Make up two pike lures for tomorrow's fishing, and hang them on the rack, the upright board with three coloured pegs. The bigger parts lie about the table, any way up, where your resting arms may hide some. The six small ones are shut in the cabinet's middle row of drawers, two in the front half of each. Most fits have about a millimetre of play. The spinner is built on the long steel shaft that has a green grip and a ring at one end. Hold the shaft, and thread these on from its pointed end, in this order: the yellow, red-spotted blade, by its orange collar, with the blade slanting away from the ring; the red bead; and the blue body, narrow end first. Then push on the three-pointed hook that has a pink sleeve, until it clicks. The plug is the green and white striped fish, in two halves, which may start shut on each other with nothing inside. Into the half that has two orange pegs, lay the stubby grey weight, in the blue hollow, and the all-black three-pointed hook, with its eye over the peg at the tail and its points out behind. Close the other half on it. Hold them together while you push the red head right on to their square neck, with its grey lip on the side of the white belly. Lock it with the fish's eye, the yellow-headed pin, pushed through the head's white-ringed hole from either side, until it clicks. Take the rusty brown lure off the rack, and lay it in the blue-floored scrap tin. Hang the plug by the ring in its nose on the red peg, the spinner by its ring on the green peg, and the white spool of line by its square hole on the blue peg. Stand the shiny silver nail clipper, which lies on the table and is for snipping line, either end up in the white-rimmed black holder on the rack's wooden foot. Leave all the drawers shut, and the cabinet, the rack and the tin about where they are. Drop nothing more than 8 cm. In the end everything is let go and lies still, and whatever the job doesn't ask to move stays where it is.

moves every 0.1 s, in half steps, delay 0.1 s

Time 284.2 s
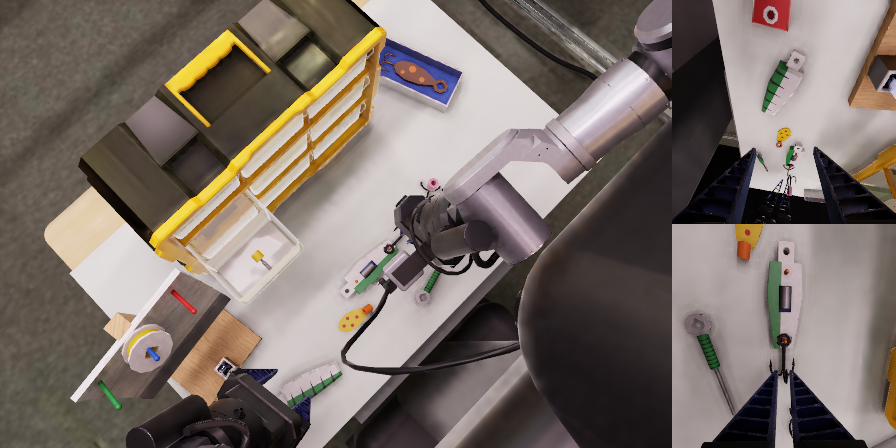C579 R528738291472596499428480566014e591633319 L485727233532592522424511564059e459624162

R499498501 L504580484505554518500
L501556493502538513500
L497526503502518507500
L499506501
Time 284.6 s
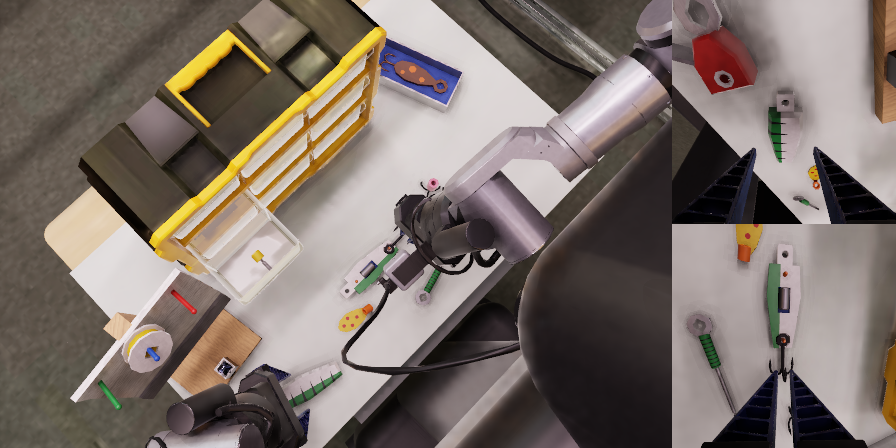C579 R528737291472596499428480566014e592633319 L486742230527595514452501587059e462632168

L494500503
L494500503
L496500502
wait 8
L503512503
L506522505
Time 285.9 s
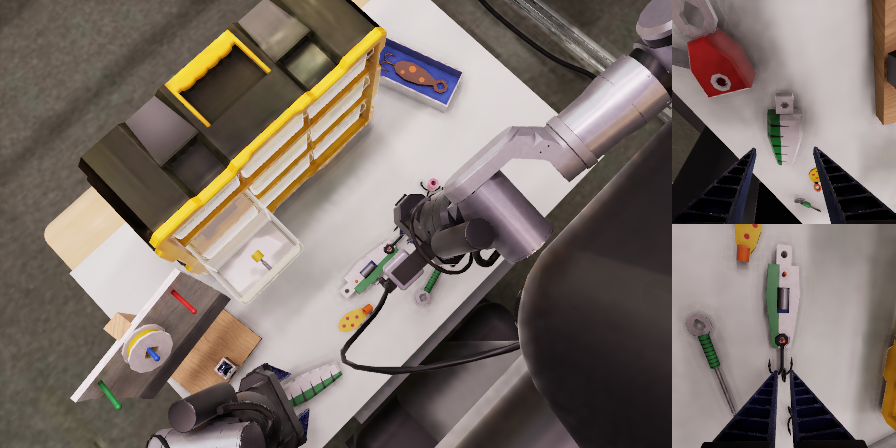C579 R528737291472596499428480566014e592633320 L486743230526595514452500588059e463633169

L510522504
L504516501501502501500
L504512501
L507512501
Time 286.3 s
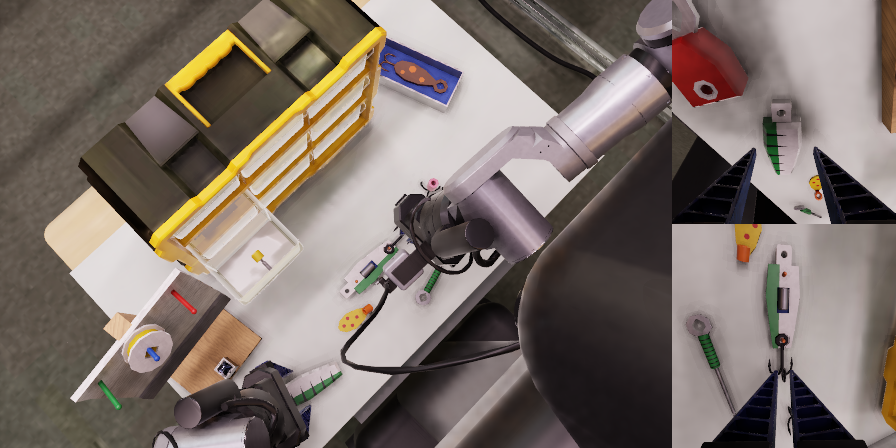C579 R528737291472596499428480566014e592633320 L486746231526596515452499588059e464635171

L508512500
L506512500
L506512500
L507510501
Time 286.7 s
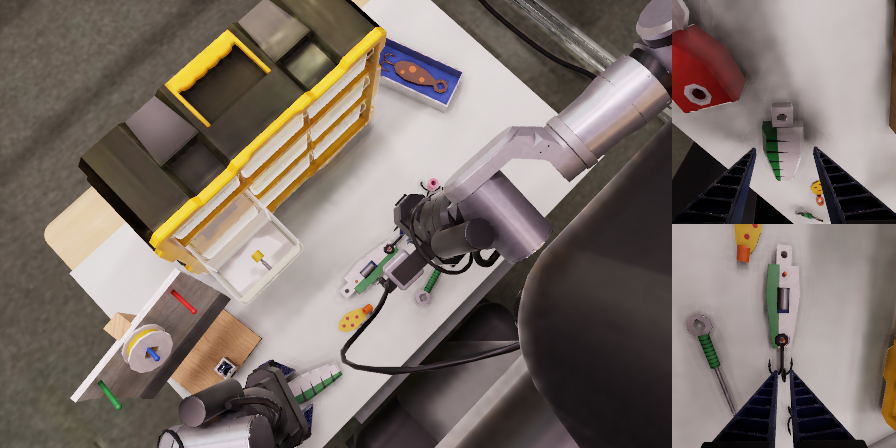C579 R528737291472596499428480566014e592633320 L487749231526596515452499588059e465636172

L504506501
hold
hold
L504500501
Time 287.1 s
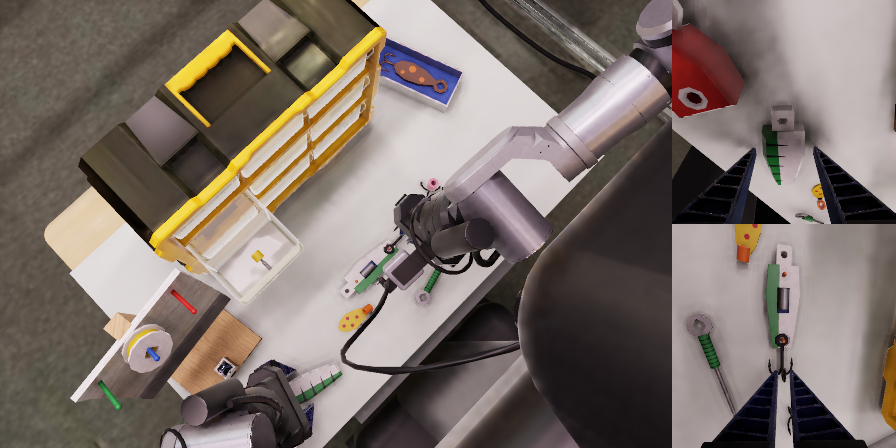C579 R528737291472596499428480566014e592633320 L487750231526596515452499588059e466637172

L504500501
hold
L503500500500500500460
L503500500500500500460
L503500500499500499460
L503498500499500499460
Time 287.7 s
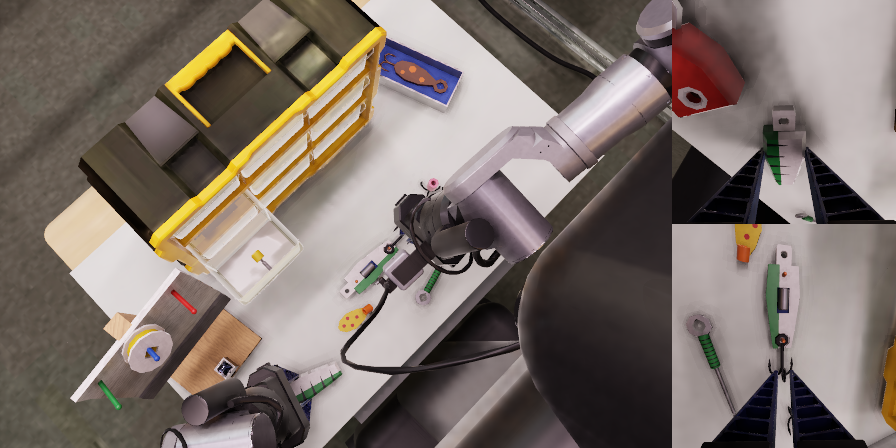C579 R528737291472596499428480566014e592633320 L487750231526596514452500588041e466637173

L501500501500500500460
L501500501500500500460
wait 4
R508490515497510503500 L501474501
R514480532495520506500 L501448501500498500490
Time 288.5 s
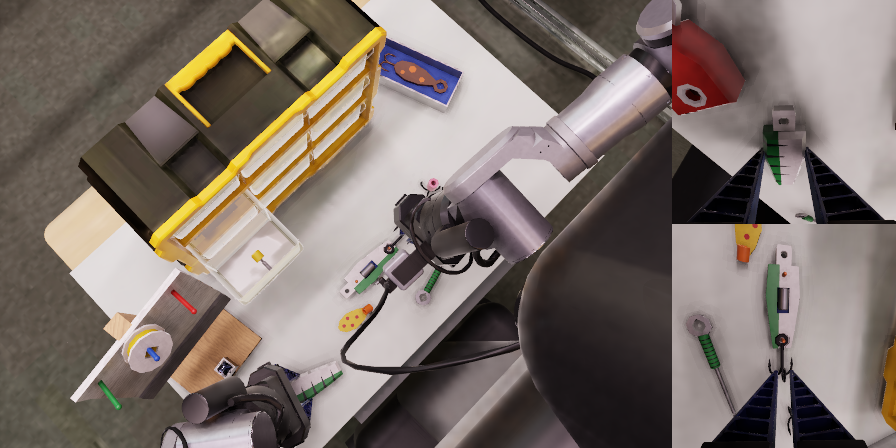C579 R528737291471596498429480567014e593632320 L488749231526596514452500588041e466637173

R527466560495522506500 L524434539501486501490
R530452577495522506500 L551430571503474500490
R533448585496520504500 L575442601506476497490
R533446582497514503500 L577462606501478499490
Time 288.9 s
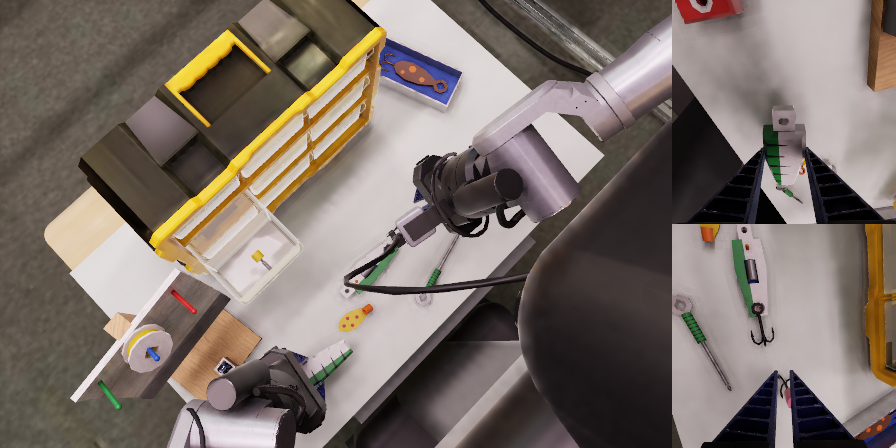C579 R534729304468595500441480579014e602623325 L494737241523596517441500581041e467637172

R523458567500506503500 L580478614503480500490e569564563
R515470549 L577488614503482500490e580560573
R509484522 L574512600500488497490
R503496508 L565530595
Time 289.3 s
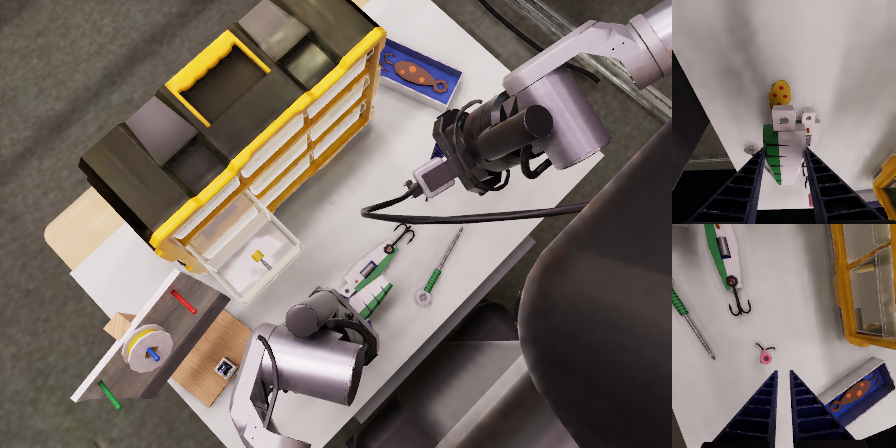C579 R539721316466594501445480581014e608612330 L511733264521595521430500572041e479648185

L535548554
L512556516
L495540493
L500510497
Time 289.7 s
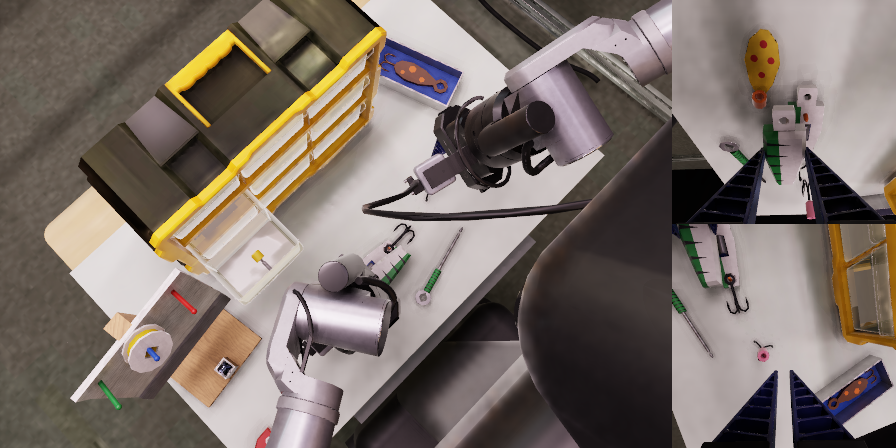C579 R539721317466594501445480581014e608611330 L518742274521595521430500571041e486651197

hold
hold
L490502507
L482502516
L478502521
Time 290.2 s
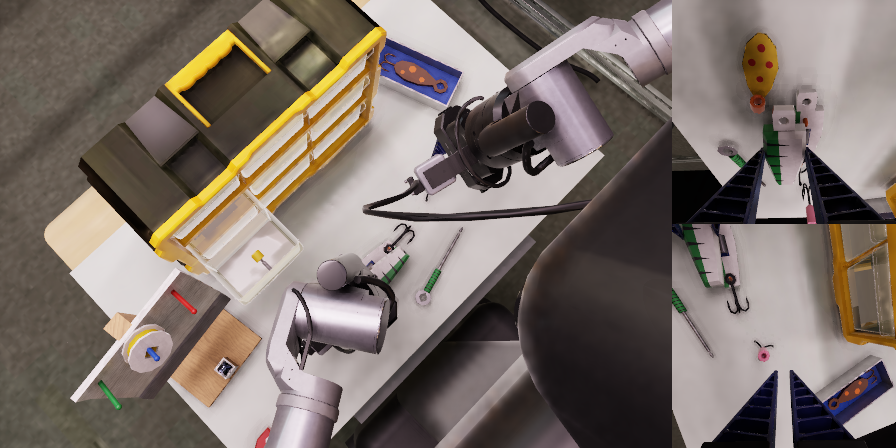C579 R539721317466594500445480581014e608611330 L517743275521596521430500571041e486651198

L481502518
L486504512
L495506506e485494511
L499506501e486494509
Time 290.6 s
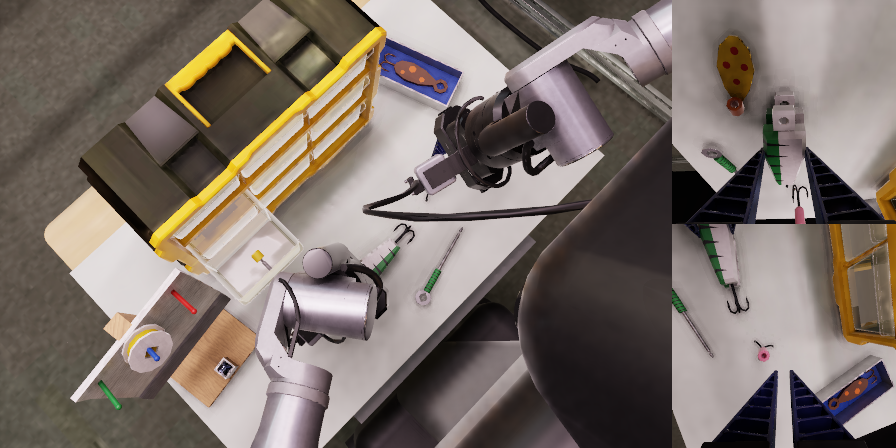C579 R539721317466594500445480581014e608611330 L514743278521595521430500571041e485651201

L497510497
L499512499
L501510499
L503508500
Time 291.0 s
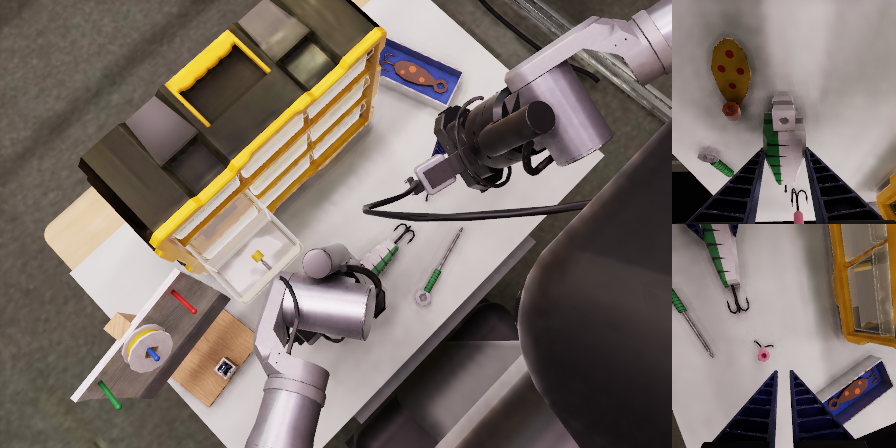C579 R539721317466594500445480581014e608611330 L513745278521596521430499571041e484650203

L503510500
L500510500e490496507
L500504500e489494506
L497502497
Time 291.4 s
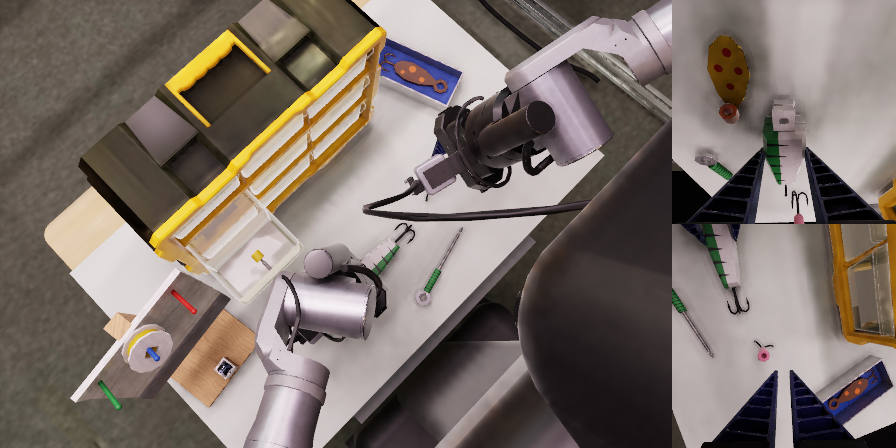C579 R539721317466594500445480581014e608611330 L514746278521595521430500571041e484650204

L498502496
L498502496
L498502496
L498502496
L498502496
L500502497
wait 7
L499502499500502500514
L499502499500502500514
L499502499500500500512
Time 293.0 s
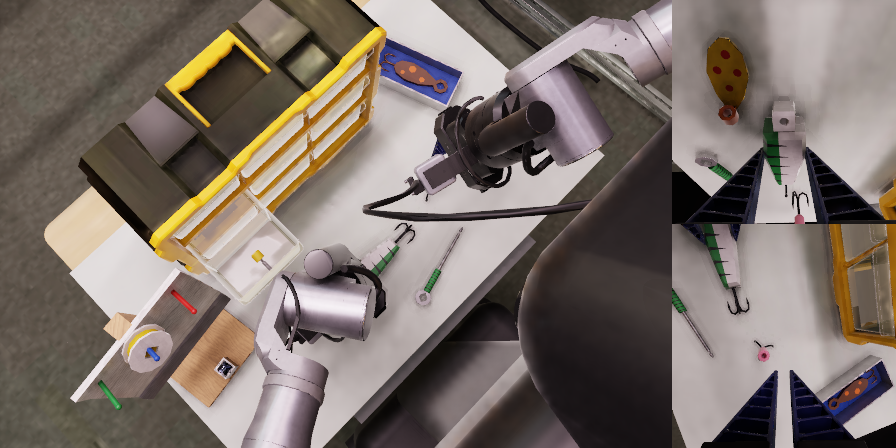C579 R539721317466594500445480581014e608611330 L514747278521595521430500572047e483649204

L502496504
L496476499
L490456493
L472440472e453484451
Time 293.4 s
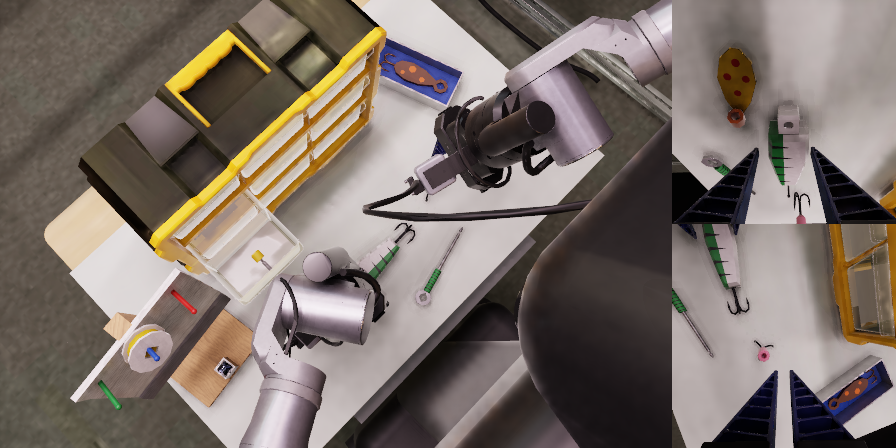C579 R539721317466594500445480581014e608611330 L513744276521596520430500571054e481649201

L460434449e446478429
L450452422
L448466412
L440482399
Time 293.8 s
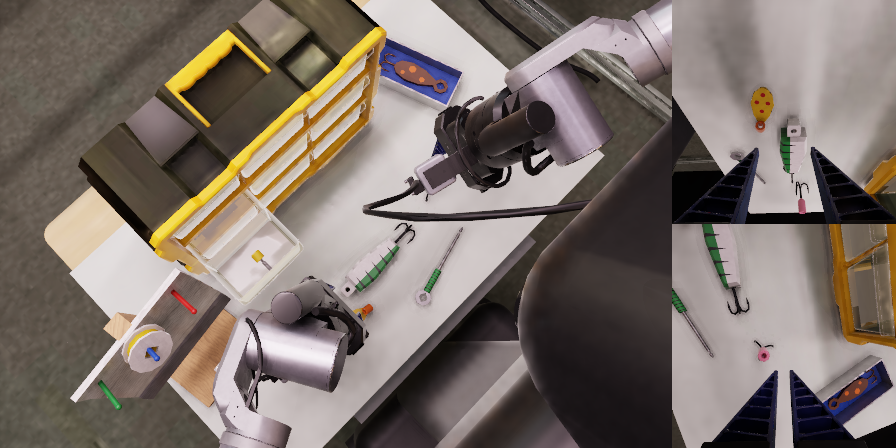C579 R539721317466594500445480581014e608611330 L503735262521596520430500572054e471644186

L442486403
L442494401e488454410
L442496401e495452417
L442504398500500500500
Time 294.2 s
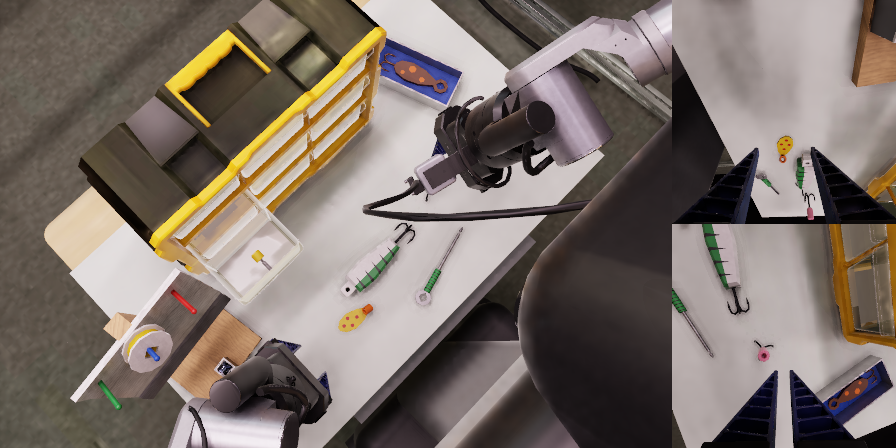C579 R539721317466594500445480581014e608611330 L490733239521596521431500572054e465634167

L439508401
L440518402
L442526406499500501500
L463534434e509494484
